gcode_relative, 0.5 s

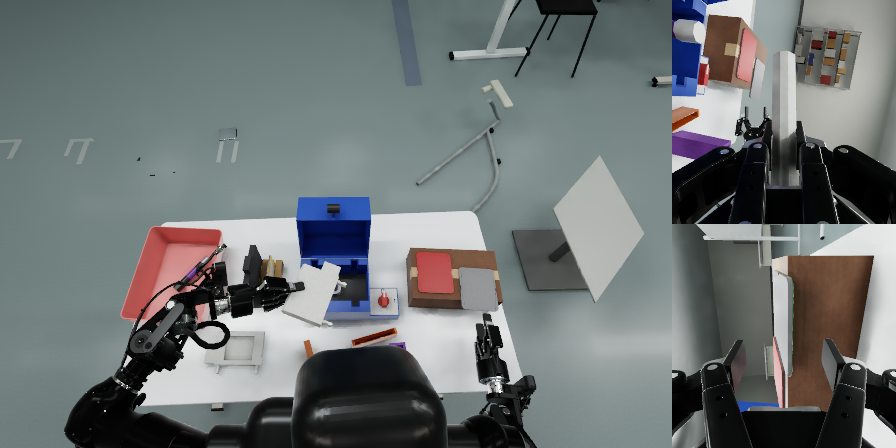R 298 -406 103, 98 -10 -15, -15 2 -99, 64. L 343 91 292, 24 -95 -22, 15 -18 97, 19. Camera 32 2 1157, 49 -1 -87, -3 -100 -1

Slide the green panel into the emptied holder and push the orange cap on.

T1 G91 G1 X15.2 Y-1.5 Z0.9 A-0.1 B-0.2 C0.1 S64.1
T2 G91 G1 X0.0 Y0.0 Z0.0 A0.0 B0.0 C0.0 S0.0
